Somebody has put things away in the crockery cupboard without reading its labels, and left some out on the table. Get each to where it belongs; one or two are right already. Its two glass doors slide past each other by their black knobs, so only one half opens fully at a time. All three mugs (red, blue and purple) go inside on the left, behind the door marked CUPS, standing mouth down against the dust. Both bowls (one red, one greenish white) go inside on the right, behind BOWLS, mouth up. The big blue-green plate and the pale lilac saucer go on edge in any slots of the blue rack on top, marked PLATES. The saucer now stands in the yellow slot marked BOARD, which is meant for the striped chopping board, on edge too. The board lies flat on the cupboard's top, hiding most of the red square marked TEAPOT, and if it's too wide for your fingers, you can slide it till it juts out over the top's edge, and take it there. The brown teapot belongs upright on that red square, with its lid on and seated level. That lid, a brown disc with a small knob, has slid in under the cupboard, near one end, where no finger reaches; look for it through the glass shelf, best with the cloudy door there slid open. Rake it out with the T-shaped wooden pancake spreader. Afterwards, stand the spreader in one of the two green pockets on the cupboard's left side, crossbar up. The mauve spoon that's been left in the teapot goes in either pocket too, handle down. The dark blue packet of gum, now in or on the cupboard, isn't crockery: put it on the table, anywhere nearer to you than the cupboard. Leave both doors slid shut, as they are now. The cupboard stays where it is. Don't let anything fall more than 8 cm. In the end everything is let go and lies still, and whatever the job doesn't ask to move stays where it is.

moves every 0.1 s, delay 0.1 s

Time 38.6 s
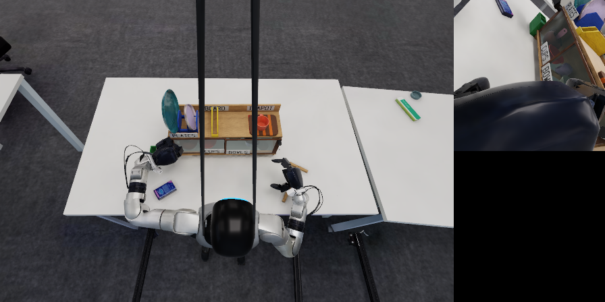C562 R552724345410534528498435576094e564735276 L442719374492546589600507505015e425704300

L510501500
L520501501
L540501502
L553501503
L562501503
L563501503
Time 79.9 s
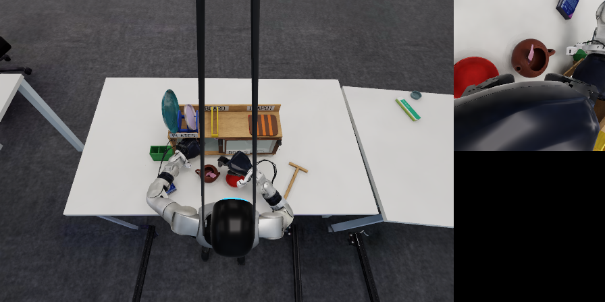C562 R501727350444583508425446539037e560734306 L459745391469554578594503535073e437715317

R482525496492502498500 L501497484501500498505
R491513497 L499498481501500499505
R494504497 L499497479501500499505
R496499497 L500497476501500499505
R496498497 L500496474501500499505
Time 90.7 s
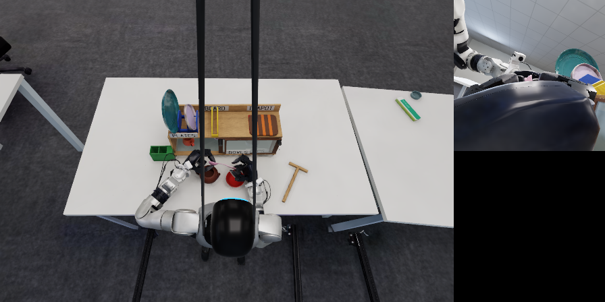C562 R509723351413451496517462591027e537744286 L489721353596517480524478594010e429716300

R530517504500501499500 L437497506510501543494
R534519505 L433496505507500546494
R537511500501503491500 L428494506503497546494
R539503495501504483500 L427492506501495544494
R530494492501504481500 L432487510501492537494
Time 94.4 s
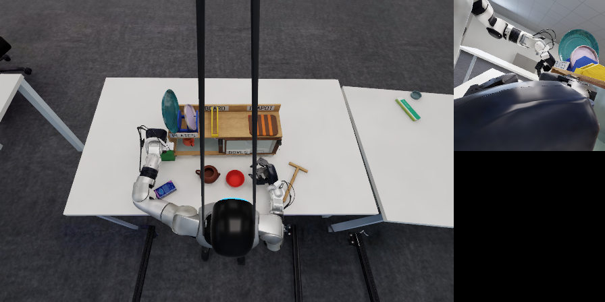C562 R529727349403474499511458590027e551742282 L431733379494600494514507599010e429701313

L499502499
L499502499
L499502499
L500502499
hold
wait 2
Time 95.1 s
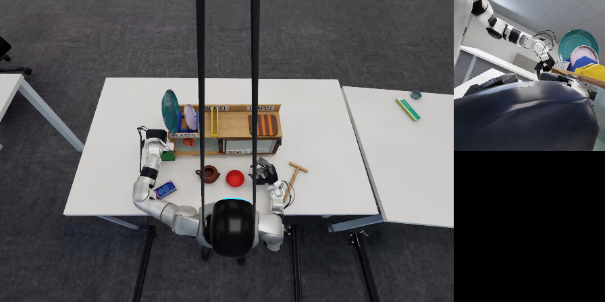C562 R529727349403474499511458590027e551742282 L430734379493600494513507599010e429702313

hold
hold
L500500500500500500540
L500500500500500500540
L500500500500500500530
L500500500500500500520
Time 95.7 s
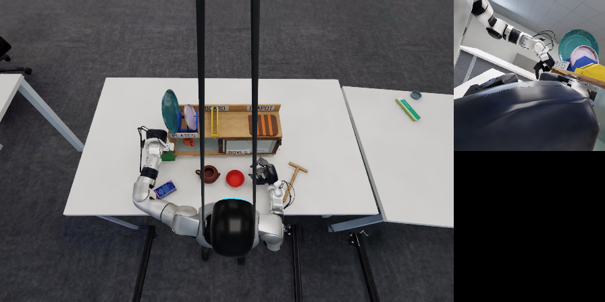C562 R529727349403474499511458590027e551742282 L430734378493600493513508599027e429702313

L500500500500500500514
L500500500500500500510
L500500500500500500508
L500500500500500500507
L500500500500500500506
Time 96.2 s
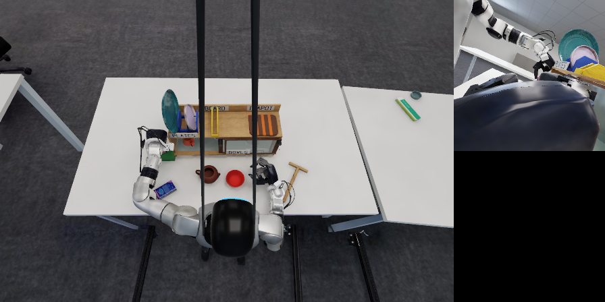C562 R529727349403474499511458590027e551742282 L430734378493600493513508599038e429702313

L500500500500500500506
L500490500500500500505
L500480500500500500505
L501470501500500500505
L502466502500500499505
L502472499
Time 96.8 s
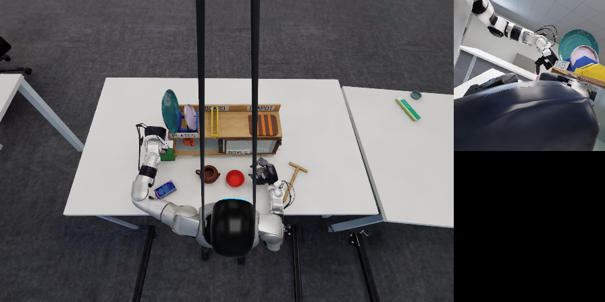C562 R529727349403474499511458590027e551742282 L430727379491599493514508599039e429699313

L501480496
L497483489499500500500
L497482485
L495485474498503504500
L495490465497506508500
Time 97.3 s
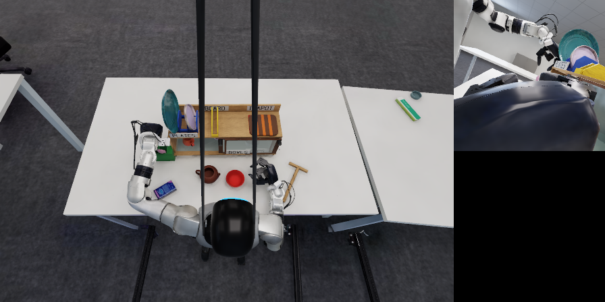C562 R529727349403474499511458590027e551742282 L428719374489599492513510599039e427694310

L503493466497510511500
L513494473498513512500
L524496483499518513500
L527498488500521514500
L535499496504528517500
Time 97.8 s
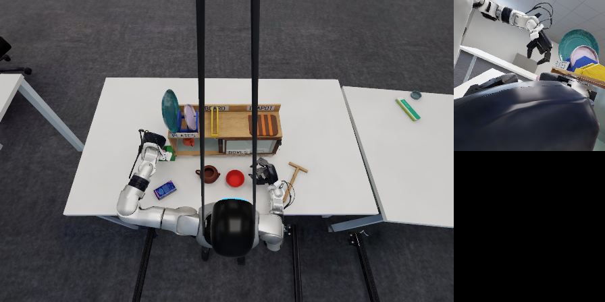C562 R529727349403474499511458590027e551742282 L430717361468594491528518594039e424687299

L539500500506533519500
L543500503509535518500
L544501504510535516500
L551500506515537514500
L557499507518540512500
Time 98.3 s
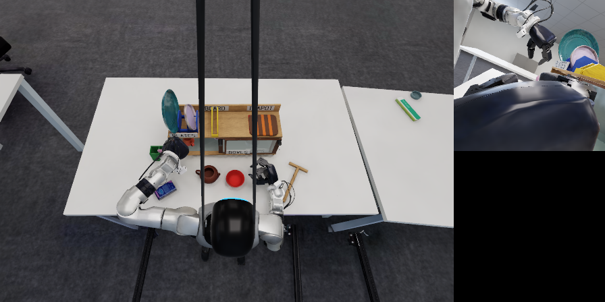C562 R529727349403474499511458590027e551742282 L449717361450583525567519572039e424688299

L563498507522540510500
L566497508524540508500
L568496508527537505500
L568495508528534503500
L559497509525526502500
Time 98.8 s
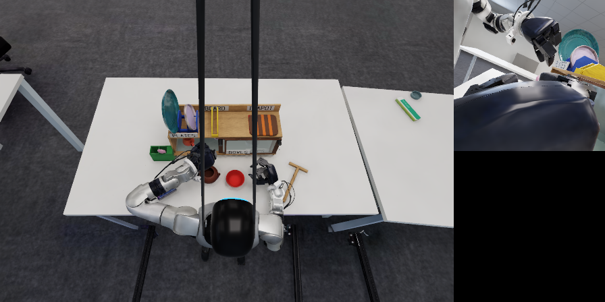C562 R529727349403474499511458590027e551742282 L479715363475559577596508525039e427699308

L548500512521519502500e523532525
L530505516514510502500
L520506520509506502500
L505508522505502502500
L498510521
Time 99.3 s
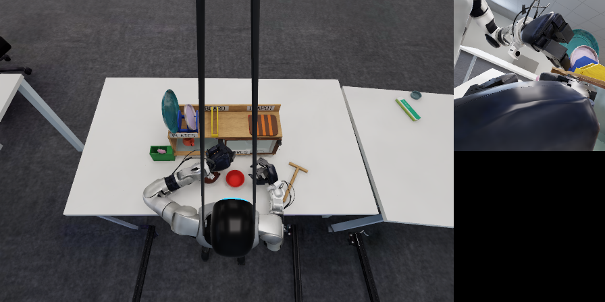C562 R529727349403474499511458590027e551742282 L496716369496537593600505502039e435711318

L495509517
L498506514
L500502508499500499470
L501500504500500499470
L502499500500500499479
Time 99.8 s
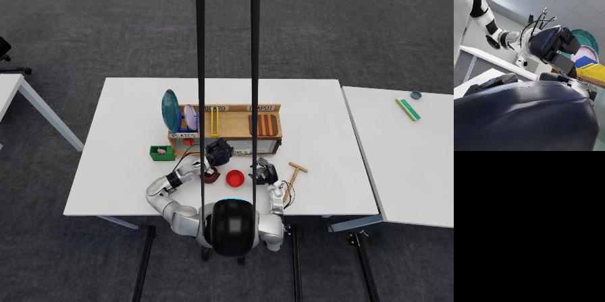C562 R529727349403474499511458590027e551742282 L495719375495536593600506503029e437712319

L502499500499500499490
hold
hold
hold
hold
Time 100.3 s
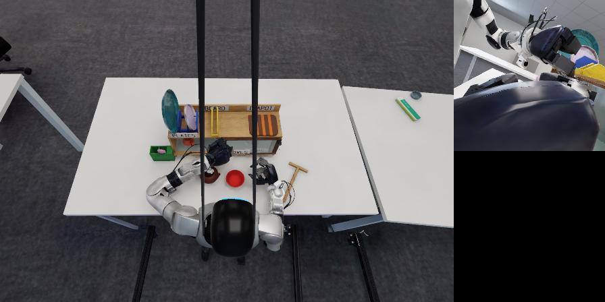C562 R529727349403474499511458590027e551742282 L495719376495536593600507503015e437712320

hold
hold
hold
hold
L491499499
L480500498
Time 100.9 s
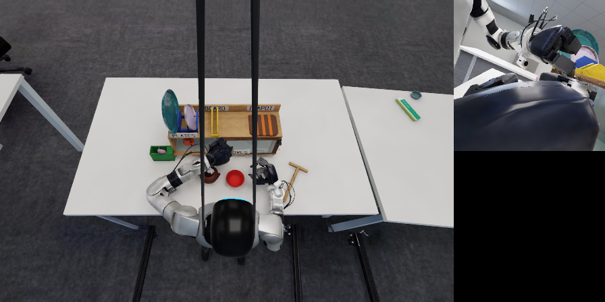C562 R529727349403474499511458590027e551742282 L495719376495537593600506503015e437711319

L461500498
L448500497
L440499497
L438499497
L437499498
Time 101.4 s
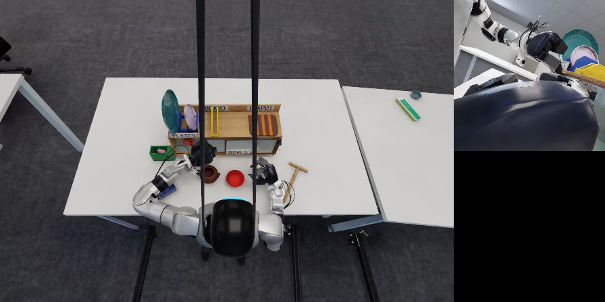C562 R529727349403474499511458590027e551742282 L478719375495537593600507503015e429706310

L435499498
L437499498
L438499498
L449499499
L458499499
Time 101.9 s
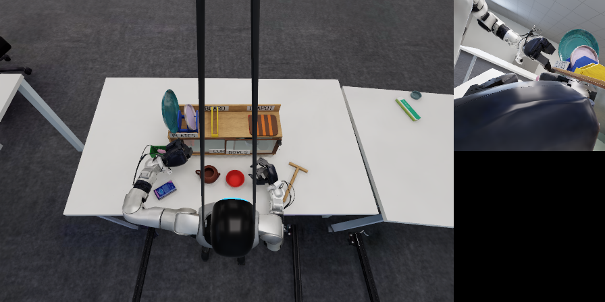C562 R529727349403474499511458590027e551742282 L451719374498537593600505500015e424699301

L469500499
L475500499500497502500
L483500500
L489500500
L493500500500498502531
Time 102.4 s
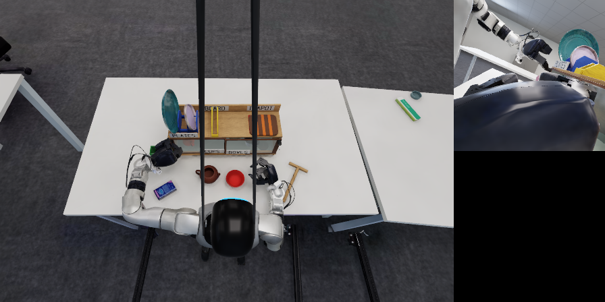C562 R529727349403474499511458590027e551742282 L442719374499536593600504500015e424698301

L495500500500497502531
L496500500499498502524
L496501499499498502516
L495501499499498501511
L495501499499498501509
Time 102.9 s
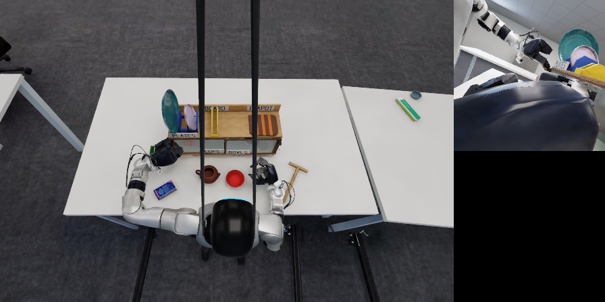C562 R529727349403474499511458590027e551742282 L442719374498536593600504501033e424698301

L495501499499498501507
L495501499499498501506
L496501499500499501506
L497500500500500500506
L498500500500500500506
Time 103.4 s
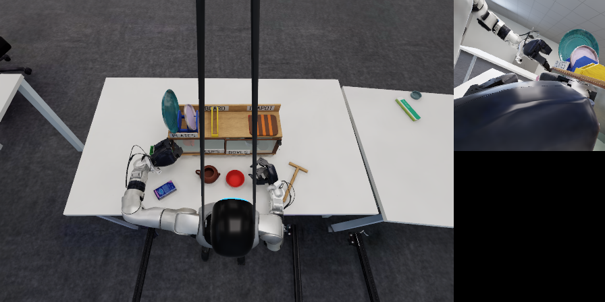C562 R529727349403474499511458590027e551742282 L441719374496537593600505502036e424698300

L499500500500500500505
L500500500500500500505
L500500500500500500505
R502499503502503493506 L500496491500500500505
R504498506504505487506 L501491482500500500505
R509496511508509475507 L504489475493497493505
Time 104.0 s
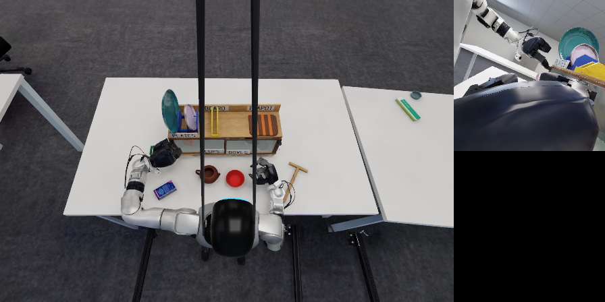C562 R529727349403476500510458590028e552742283 L440719373496537593600506502037e424697300

R512494515512512467507 L507487474486494486505
R515493518516515460508 L511494479475489477505
R517492519519515458508 L514500485467486471505
R519491519522514457509 L515505486463486469505
R519490518523513458508 L513507484461487471505
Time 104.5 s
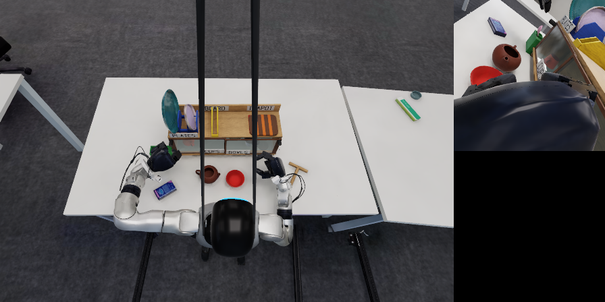C562 R534725355404524516498441580031e560739287 L442715363494562579598489516037e424683292

R519490517525510458507 L510505486470491478505
R519490517526508458506 L506502489478494484505
R520490517526505457505 L502501494488497491505
R520490516525503457505 L500500497495498496505
R519490515525499457500 L499501499499499498505
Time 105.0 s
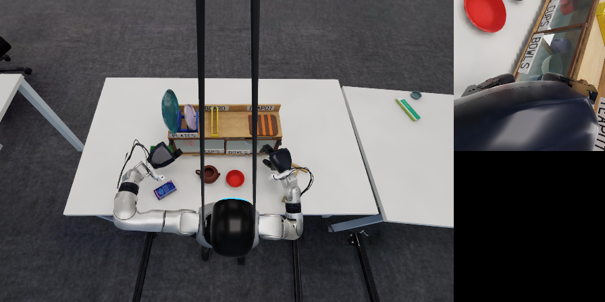C562 R543719363445569548458428555035e570732293 L446716358508588546589473536037e425680292

R519491514524496457500 L499501500500499500505
R520492512522492457500 L499501500500500499505
R521492511520489458500 L499502500499500499505
R522492509517486460500 L499502500499500500505
R523493507514485462500 L499501500500499500505
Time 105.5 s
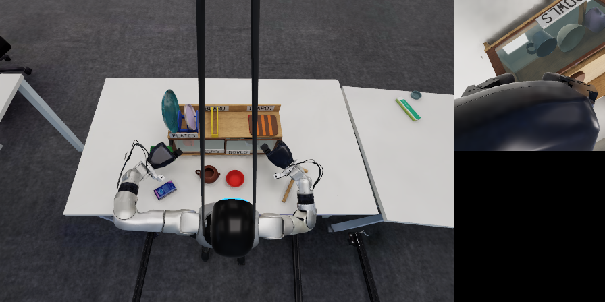C562 R551714368486570570412459524035e578720298 L446717357509589545589472537037e425680292

R524496505509485468500 L499500500500500501505
R524498505506486473500 L500500500500500500505
R523504508503489480500 L501500500500500500505
R523507511502491485500 L500500500500500500505
R515513516500495492500 L500500500500500500505
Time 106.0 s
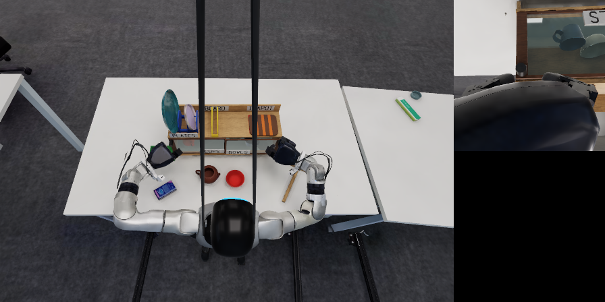C562 R558712371499564577400500498035e581708304 L446717357509589545588472537037e425680292

R509516519500498495500 L500500500500500500505
R504513518 L500500500500500500505
R504509516e497494508 L500500500500500500505
R504502510502502501473e500493503 L500500500500500500505
R503499505502502502473 L500500500500500500505
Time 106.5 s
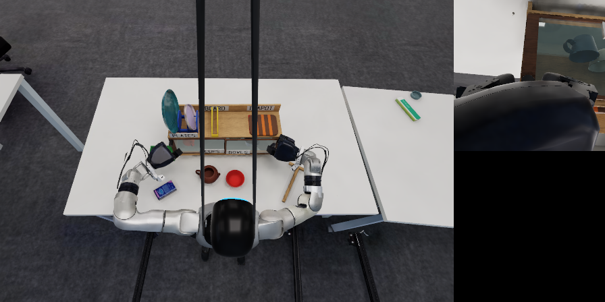C562 R560719377500565576401508493035e579706310 L446717357509589545589472537037e425680292

R502495502502501503482 L500500500500500500505
R504493502502502502491 L499500500500500500505
R503493501501501502500 L500500500500500500505
R502493501502501502500 L500500500500500500505
R502493501 L500500500500500500505
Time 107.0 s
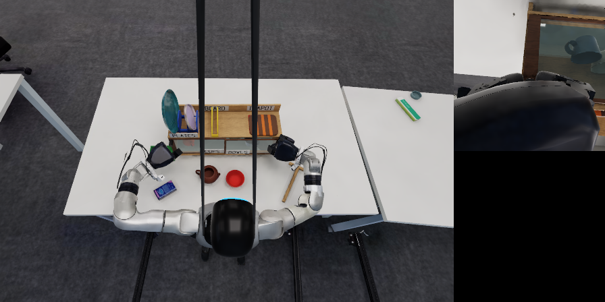C562 R561720378500565576400507494015e579706310 L446717357509589545588472537037e425680292

R502493501 L500500500500500500505
R501493501 L500500500500500500505
R501494501 L500500500500500500505
R501494501 L500500500500500500505
R501494501 L500500500500500500505
R501494501 L500500500500500500505
R501494501 L500500500500500500505
R501494501 L500500500500500500505
R501494501 L500500500500500500505
R490494501 L500500500500500500505
R480494500 L500500500500500500505
R460494499 L500500500500500500505
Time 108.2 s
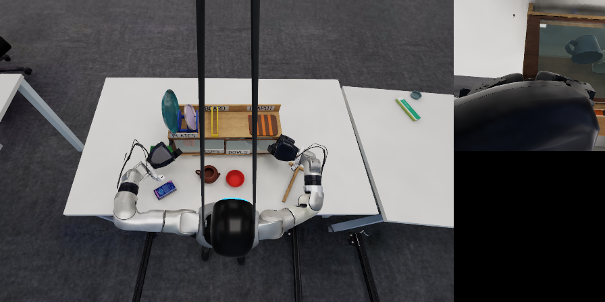C562 R560720378502566575400507496015e579706310 L446717357509589545588472537037e425680292

R443495498502498502500 L500500500500500500505
R433495498502498502500 L500500500500500500505
R432494498e484513517 L500500500500500500505
R432495498e480512520 L500500500500500500505
R432495498 L500500500500500500505
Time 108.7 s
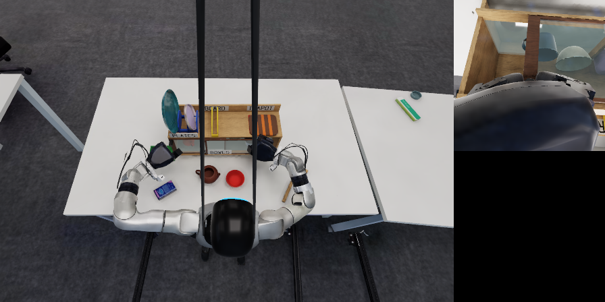C562 R536720377500566575400507495015e574712314 L446717357509589545588472537037e425680292

R435495498 L500500500500500500505
R440495498 L500500500500500500505
R453495499 L500500500500500500505
R463495500 L500500500500500500505
R474495500503501501500 L500500500500500500505
